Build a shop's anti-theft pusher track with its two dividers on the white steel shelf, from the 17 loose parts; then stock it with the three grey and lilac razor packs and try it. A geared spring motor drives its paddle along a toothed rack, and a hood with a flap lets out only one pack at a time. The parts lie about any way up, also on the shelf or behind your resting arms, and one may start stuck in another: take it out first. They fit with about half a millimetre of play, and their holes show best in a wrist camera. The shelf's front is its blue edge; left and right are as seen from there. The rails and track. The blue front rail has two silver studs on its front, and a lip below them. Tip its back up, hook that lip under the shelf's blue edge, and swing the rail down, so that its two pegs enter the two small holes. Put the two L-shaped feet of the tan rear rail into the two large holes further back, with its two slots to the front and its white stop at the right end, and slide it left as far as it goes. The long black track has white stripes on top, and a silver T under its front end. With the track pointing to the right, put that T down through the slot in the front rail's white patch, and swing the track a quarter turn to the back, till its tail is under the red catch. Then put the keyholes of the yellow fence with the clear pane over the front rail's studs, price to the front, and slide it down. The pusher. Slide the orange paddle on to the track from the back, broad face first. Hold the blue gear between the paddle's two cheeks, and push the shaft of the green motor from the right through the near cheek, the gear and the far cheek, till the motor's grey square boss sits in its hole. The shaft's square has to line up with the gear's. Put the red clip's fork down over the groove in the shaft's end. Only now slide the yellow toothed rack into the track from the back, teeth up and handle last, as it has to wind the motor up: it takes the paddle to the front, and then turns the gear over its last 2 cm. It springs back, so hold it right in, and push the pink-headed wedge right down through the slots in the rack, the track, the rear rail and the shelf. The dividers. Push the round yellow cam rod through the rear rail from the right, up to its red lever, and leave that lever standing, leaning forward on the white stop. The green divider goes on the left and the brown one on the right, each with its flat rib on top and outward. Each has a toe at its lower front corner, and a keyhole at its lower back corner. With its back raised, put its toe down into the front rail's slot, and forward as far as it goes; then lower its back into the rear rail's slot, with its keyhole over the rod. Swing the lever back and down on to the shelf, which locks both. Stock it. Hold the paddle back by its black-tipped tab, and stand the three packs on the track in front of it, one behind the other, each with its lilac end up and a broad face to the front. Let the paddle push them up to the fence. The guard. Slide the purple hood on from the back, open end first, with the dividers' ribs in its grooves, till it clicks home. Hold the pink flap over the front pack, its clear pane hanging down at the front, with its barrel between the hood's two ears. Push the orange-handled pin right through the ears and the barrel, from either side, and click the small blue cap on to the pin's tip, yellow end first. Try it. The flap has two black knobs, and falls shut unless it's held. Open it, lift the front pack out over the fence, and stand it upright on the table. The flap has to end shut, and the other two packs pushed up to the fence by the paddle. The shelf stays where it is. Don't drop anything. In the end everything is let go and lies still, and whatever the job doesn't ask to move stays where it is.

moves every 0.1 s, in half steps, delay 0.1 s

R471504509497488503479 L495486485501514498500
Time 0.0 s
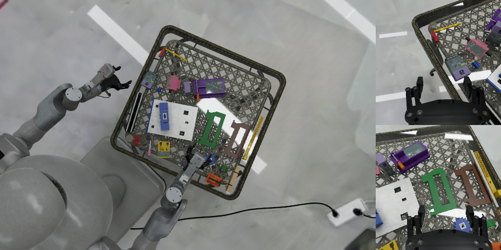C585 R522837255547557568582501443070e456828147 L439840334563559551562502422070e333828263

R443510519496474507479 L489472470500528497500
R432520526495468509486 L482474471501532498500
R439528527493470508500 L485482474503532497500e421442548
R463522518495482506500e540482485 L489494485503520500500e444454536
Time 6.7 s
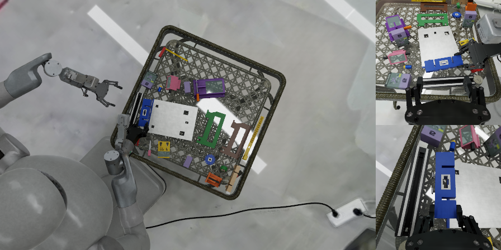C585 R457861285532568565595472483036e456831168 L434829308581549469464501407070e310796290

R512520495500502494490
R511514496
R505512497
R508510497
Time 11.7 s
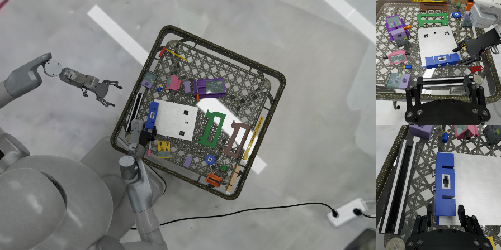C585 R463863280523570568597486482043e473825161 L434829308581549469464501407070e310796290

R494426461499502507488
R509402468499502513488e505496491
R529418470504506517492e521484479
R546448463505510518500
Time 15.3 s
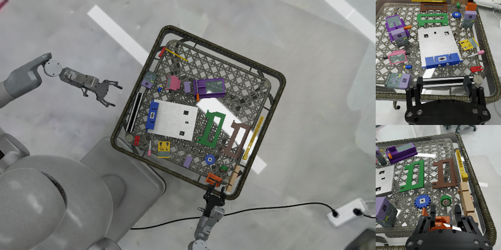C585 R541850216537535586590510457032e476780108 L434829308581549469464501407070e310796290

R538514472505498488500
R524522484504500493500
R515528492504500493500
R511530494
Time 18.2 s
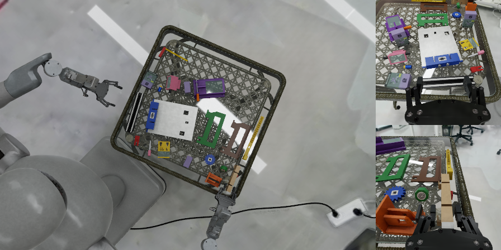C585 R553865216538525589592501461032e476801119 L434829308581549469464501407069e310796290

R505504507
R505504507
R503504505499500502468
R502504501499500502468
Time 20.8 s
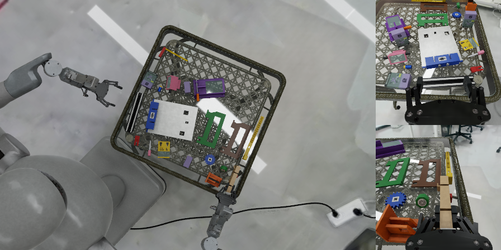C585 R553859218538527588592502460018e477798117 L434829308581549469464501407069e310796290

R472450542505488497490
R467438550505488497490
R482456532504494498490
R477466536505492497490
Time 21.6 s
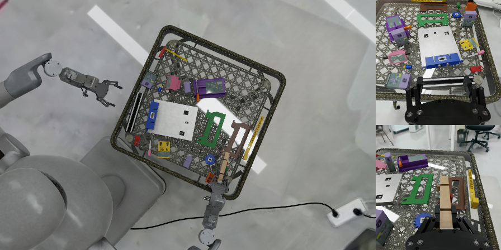C585 R541846233526523594596502473018e479794117 L434829308581549469464501407069e312796292

R464468553505488494490 L524476500511516502462
R456462563508484494490 L531464504514520502473
R472470542507490495490 L522472506508512499491
R472472542507490495490 L526478504508512499500
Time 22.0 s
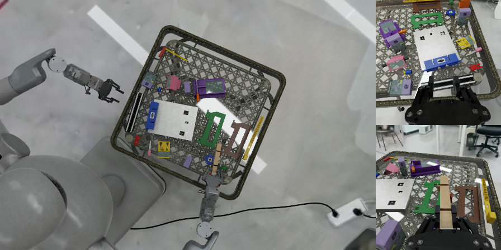C585 R535843241519521596598500480018e480796119 L437825308577553464455506411033e316796296

R461472554507486495490 L532484496511518502500
R452466564508484494490 L544476498514520502500
R470470543507490495490 L531480501508512499500e535490530
R469470542507490495490 L530480499508514499500e535484530
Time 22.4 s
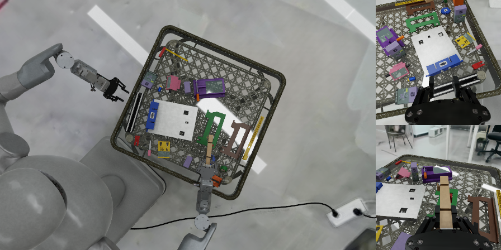C585 R528840250512519597599498488018e481799122 L443823307572557460445511417032e325797301

R459472550507486492490 L531488501513518503500
R449466562509482492490e499534531 L544478498514520502500
R469472542508488494490e499526523 L531482498508514499500
R469470542508490494490 L532484496508514499500e536476526
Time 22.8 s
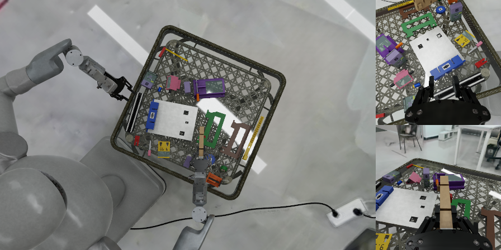C585 R519836259503516599600496498018e481803127 L450820307565562456435517426032e335795308

R457472550507486492490 L536490495511518502500e545468531
R446468559508482491490 L542484497514520502500
R467472540507488492490 L528486498508514499500
R466474539507490492490 L531488495508514499500
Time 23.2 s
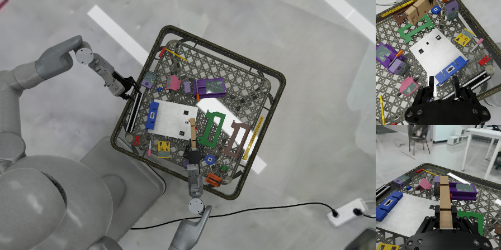C585 R512834267496514599600492505018e482807131 L455818306559566454427520435032e343791312

R455474548508486491490 L536492495511518502500e551464523
R444470558509482492490 L546488490513520503500e560454526
R467476538507488492490 L531490501511512502500
R467478538507488492490 L532490494510514501500
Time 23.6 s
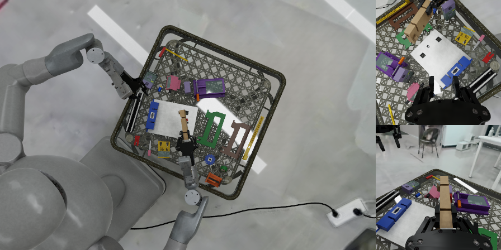C585 R503831276487511598598487515018e483811138 L463817305553571453419524446032e354786316

R455480546506486490490 L538496493511518502500
R444476555508484488490 L549494487511522502500e566456513
R466480536508488491490 L532496494509514502500e540456511
R468488533507488492490 L532502494509510502500
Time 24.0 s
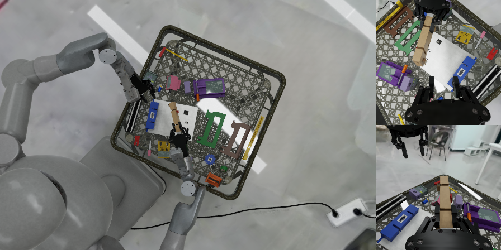C585 R495830283479510597596481523018e483813143 L469817304546574451413525457032e363782317

R465498534506488490490 L536512486509512502500
R460496534508488491490 L537514479509514502500
R471494528507492492490 L529510485507510501500e534468501
R476494524505492494490 L523508488504508501500e524462503
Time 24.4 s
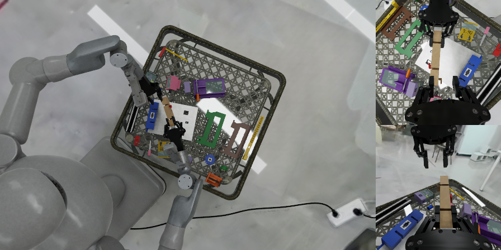C585 R488831289472509596592476529018e484815149 L476819301541578452410527466032e372777317

R486490517504494495490 L513506498504504501500
R495490509 L510508495
R499490504 L507512492
R497490503 L506514490e506476502
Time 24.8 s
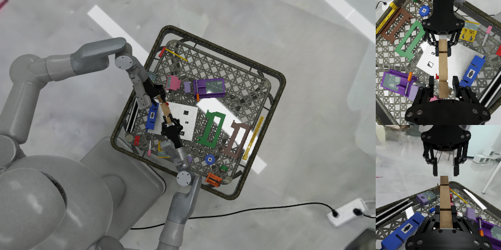C585 R486832290470509595592474531018e484816151 L478820300540579453409527468032e374773317

R497490503 L506516490e505470504
R497490503 L504512498
R497490503 L505510497
R497490503 L505508494
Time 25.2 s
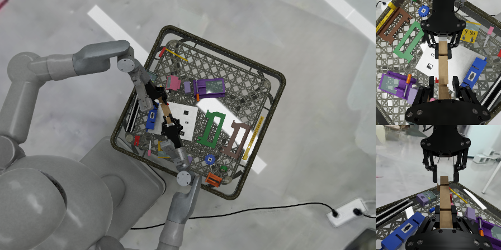C585 R486832290470509595592474531018e484816151 L479823299540579453409527468032e375770318

R497490503 L503506497e504486501
R497490503 L500504497e503484500
R499492502
R499496502
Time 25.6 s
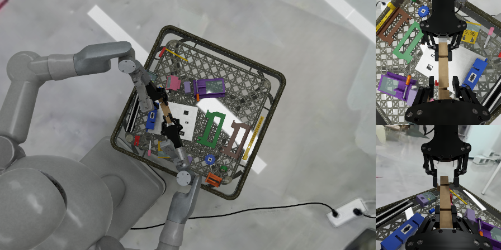C585 R486831291470509595591474531018e484816152 L479824298540579453409527468032e375769318

hold
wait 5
L505514494
L508526488
L505526486
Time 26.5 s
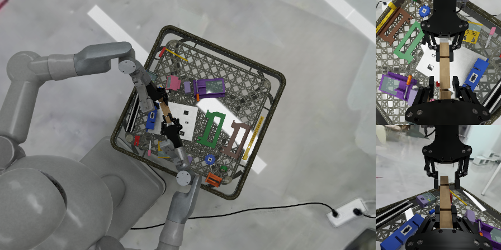C585 R486830291470508595591473531018e484816152 L480825298540579453409527468032e376769318

L505522488
L508520488e513490498
L505518488e511486499
L504512495
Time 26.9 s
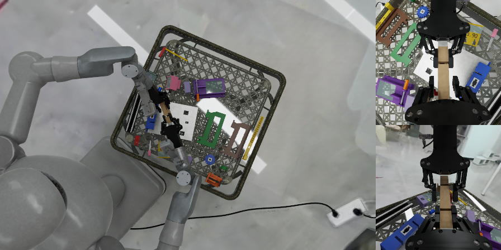C585 R485830291470508595591473531018e484816152 L481829295540578452409527468032e377770317

L505510494
L507512492
L505512494
L502510494
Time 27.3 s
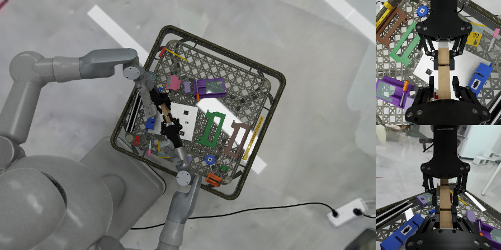C585 R485830291470508595591473531018e484816152 L482831294540579453409527468032e378769317

L502510494e510488498
L501510496500502500469e508488499
L502502501502502501469
L502500501500500500480
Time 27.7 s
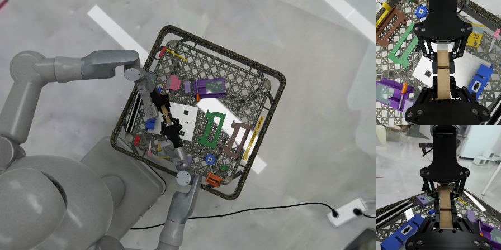C585 R485830291470508595591473531018e484816152 L483832293540578452409527469018e379768317

L500500500500500500483
L500502500500500500483
L500502500500500500483
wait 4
R500500500500500500514
R500500500500500500511
R500500500500500500509
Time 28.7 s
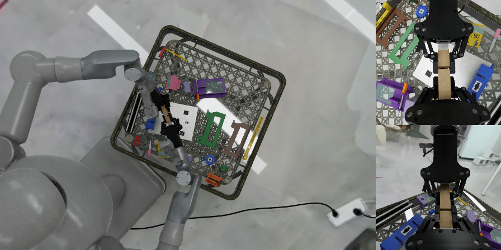C585 R485830291470508595591473531027e484816152 L483832293540578452409527469018e379768317

hold
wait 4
R504498493
R506498484
R509498471
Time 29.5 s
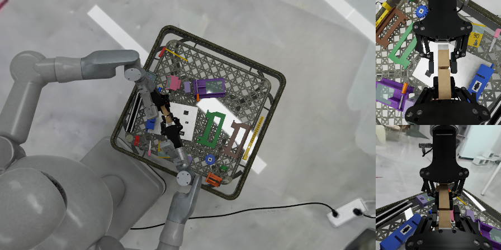C585 R486830290470508595591473531027e484816151 L483832293540578452409527469018e379768317

R507498464
R511498457
R511496451
R512488444489500512534 L495490490505510491490e488482505
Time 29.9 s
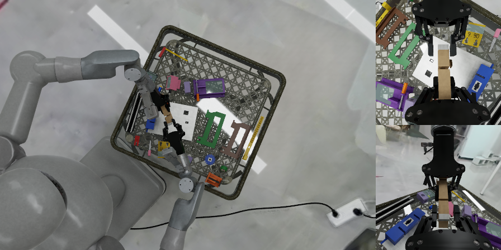C585 R489829282470508595591473531027e485812143 L483832293540578452409527469018e378767317

R509480441479500521534 L489480480511518481490e474478509
R506482447475500523522 L487484475515522476490
R502488452473498524505 L488492471515522476490
R500492457473498524500 L489500467515522476490
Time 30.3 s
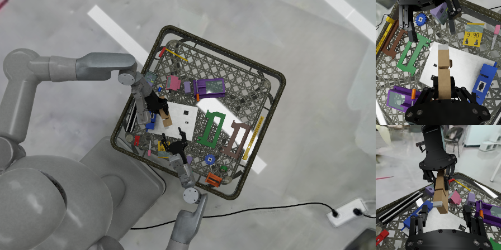C585 R490826272468517593594491534060e487806136 L481830289544577453411541483018e375765318

R501494459473500524500 L489500467515522476490
R500494460473500524500 L488504465514522478490
R499496462473498524500 L489506464514522478490
R498496466473498524500 L489508464514522478490
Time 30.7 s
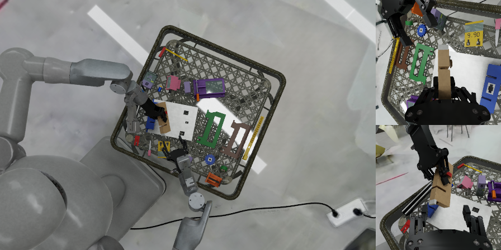C585 R491826263463531588593518533060e490798131 L480830282551573455420559506018e369766319

R498494469473498524500 L489506464513522476490
R495494472475498523500 L490508462513522476490
R495498475475500523500 L490510462514522478490
R489506491477500523500 L489510464513522479490
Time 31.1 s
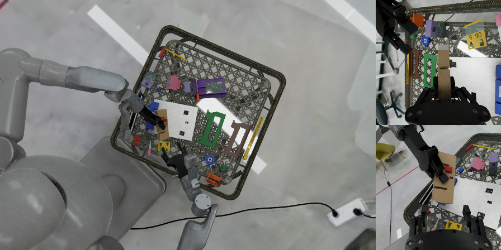C585 R490826258457539581588538529060e492795130 L479831276555569454432569523018e366767319

R486512504481500518500 L491508468511518481490
R481510510487500515500 L491506476508512485490e490518499
R487506512493500508500 L495504488502506494490e493514499
R491504513 L498500496
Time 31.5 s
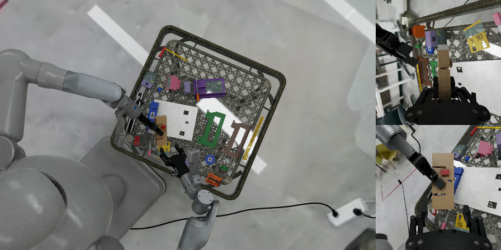C585 R487828258452544576583551523060e493796133 L477832270558566453444575535018e364769319

R491504513
R492508512
R491510511
R491508511
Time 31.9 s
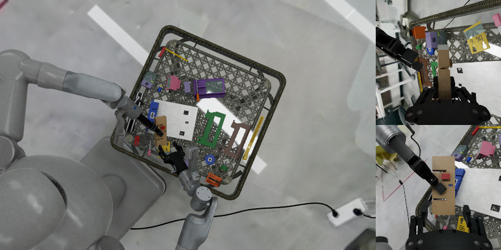C585 R486829260452544576583551523060e493798135 L477832270558566452444575535018e364770319

R493506508
R497502503
hold
hold
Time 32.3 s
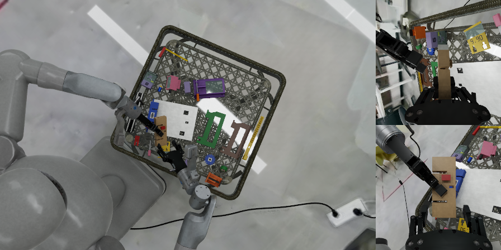C585 R485829261452544576583551523060e493799136 L477832270558566452444575535018e364770319

hold
R491510511
R483516520
R481512515
R488510514
R490510515
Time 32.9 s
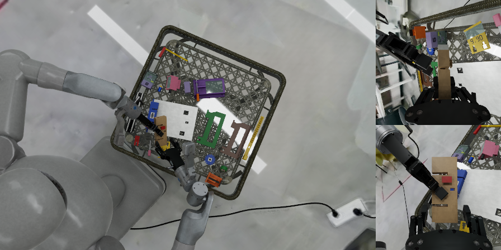C585 R482832264452544576583551523060e492802138 L477832270558566452444575535018e364770319

R489508512
R491506511
R494506510
R492506512
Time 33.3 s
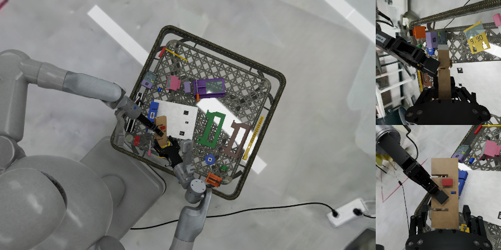C585 R481833267452544576583551523060e492803140 L477832270558566452444575535018e364770319

R493506508
R493506508
R495506506
R496502505502500501460
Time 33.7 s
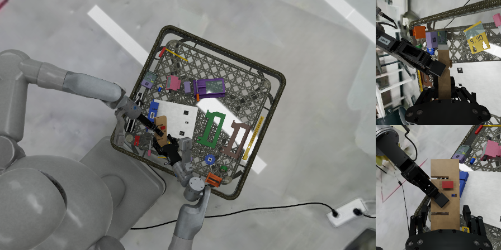C585 R480834268452544576583551523060e491804142 L477832270558566452444575535018e364770319

R499502502502500501460
R499502502500500500460
R499502502500500500460
R500502500500500500460
